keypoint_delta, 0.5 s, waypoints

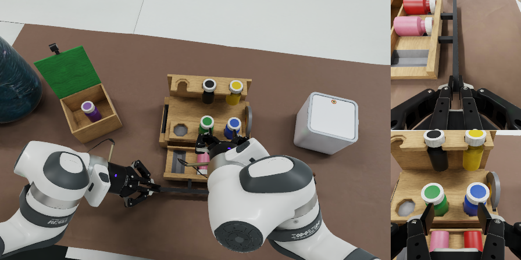R 81 613 279, 3 62 78, 100 3 -6, 62. L -106 738 155, 74 67 -5, -7 0 -100, 11. Camera 777, 1 91 42, 100 -1 0

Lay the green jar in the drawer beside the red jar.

R457528495499505498508502496 L500500500501500511499501488
